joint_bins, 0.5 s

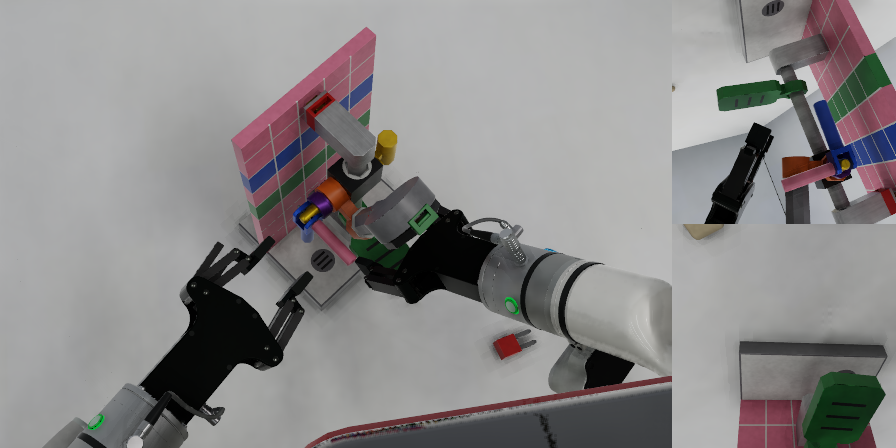R joints 15 97 -144 -105 6 39 217, 333 -35 141, 53 49 -69, -66 75 3, 56. L joints 11 -91 143 96 -14 25 196, 291 70 238, 70 -69 -19, 71 62 33, 32. Camera 100 55 831, 35 -6 -93, -16 -99 0

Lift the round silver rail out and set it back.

165 87 94 180 166 13 117 236 128 128 128 128 128 128 128 137
